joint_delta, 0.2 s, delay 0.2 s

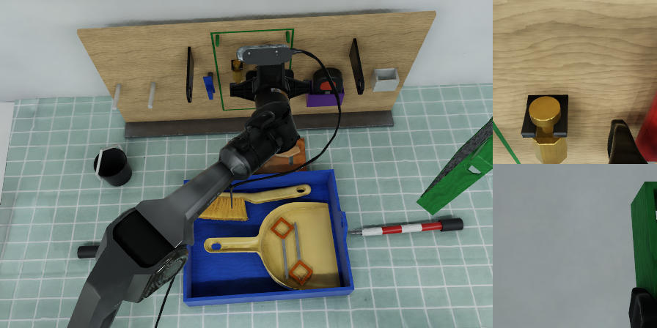R joints -51 61 -63 85 62 21, 310 -362 458, 98 21 -4, -8 19 -98, 5. L joints -46 134 -123 58 49 -72, 540 -27 198, 87 3 -49, 2 -100 -1, 35. Camera 12 -9 858, 45 3 -89, 0 -100 -4

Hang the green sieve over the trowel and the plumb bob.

R500500500500500500495 L452381719587467400509
